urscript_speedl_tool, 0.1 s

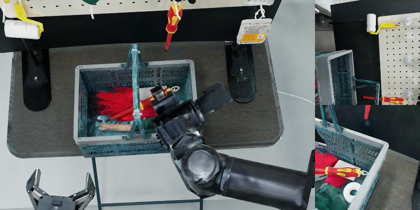R 8 1023 408, -19 78 60, 43 61 -66, 44. L -211 1018 246, 7 4 100, 100 6 -7, 107. Camera 1190, 0 93 36, 100 0 0

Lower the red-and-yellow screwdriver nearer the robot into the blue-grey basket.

speedl(in_tool([0.009, -0.054, -0.153, 0.00, 0.00, 0.00]), a=5) # right
rq_move(151) # right
speedl(in_tool([0.000, 0.000, 0.000, 0.00, 0.00, 0.00]), a=5) # left
rq_move(0) # left
